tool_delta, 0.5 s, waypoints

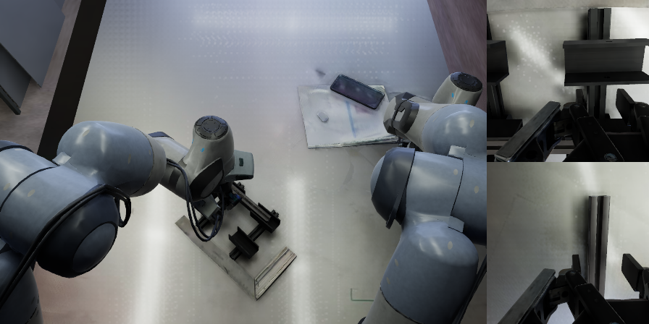R 483 1062 639, 0 100 -2, -94 1 34, 49. L -62 1068 531, 1 100 1, -72 0 69, 40. Camera 1105, 0 85 52, 100 0 0

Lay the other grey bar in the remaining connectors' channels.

R494500522500498500501 L523552409500502488500
